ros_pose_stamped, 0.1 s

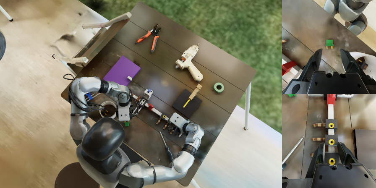R 317 -132 17, -2 65 -76, 100 4 0, 30. L 186 67 42, -40 -31 -86, -65 76 3, 48. Camera 51 -151 1237, 23 19 -96, 61 -79 -1
right_pose: {position: {x: 0.3172, y: -0.1318, z: 0.0165}, orientation: {x: -0.652, y: -0.676, z: -0.239, w: 0.247}}
right_gripper: {position: 0.0301}
left_pose: {position: {x: 0.1864, y: 0.0672, z: 0.0415}, orientation: {x: 0.337, y: -0.904, z: 0.080, w: 0.252}}
left_gripper: {position: 0.0481}

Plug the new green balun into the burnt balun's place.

right_pose: {position: {x: 0.3174, y: -0.1319, z: 0.0165}, orientation: {x: -0.652, y: -0.676, z: -0.239, w: 0.246}}
right_gripper: {position: 0.0002}
left_pose: {position: {x: 0.1895, y: 0.0657, z: 0.0420}, orientation: {x: 0.341, y: -0.903, z: 0.084, w: 0.249}}
left_gripper: {position: 0.0485}
